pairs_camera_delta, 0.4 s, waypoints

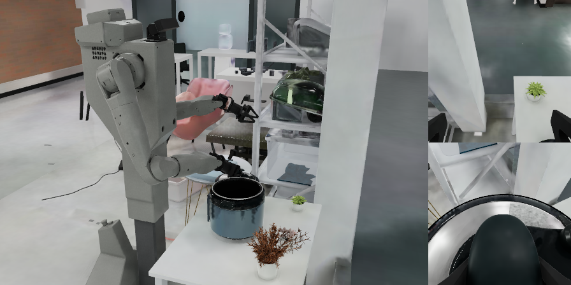R 123 162 2213, 61 34 72, 68 25 -69, 53. L 223 -131 2242, 87 47 -13, -32 35 -88, 89. Camera 1080, 0 -94 -34

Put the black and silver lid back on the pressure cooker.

R: position x=-1 y=-135 z=-52 rotation rx=-0.2 ry=+12.5 rz=+4.7 grip=-41 | L: position x=+0 y=+0 z=+0 rotation rx=+0.1 ry=+0.1 rz=+0.0
